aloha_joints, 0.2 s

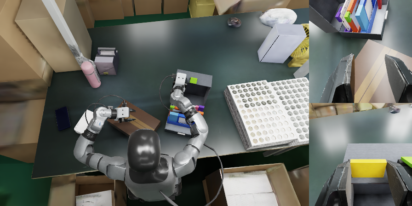R joints -74 -45 40 18 85 24 -55, 484 -191 258, 92 -28 -29, -29 -96 0, 40. L joints -54 75 -22 -15 -41 24 -65, 278 78 237, 15 -82 -55, -95 2 -30, 36. Camera -131 -30 1120, 47 0 -88, -5 -100 -2
[-0.938, 1.304, -0.389, -0.270, -0.721, 0.426, -1.128, 0.46, -1.286, -0.790, 0.692, 0.319, 1.478, 0.423, -0.957, 0.50]

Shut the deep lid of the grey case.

[-0.938, 1.304, -0.389, -0.270, -0.721, 0.426, -1.128, 0.46, -1.238, -0.822, 0.674, 0.186, 1.496, 0.406, -1.037, 0.36]
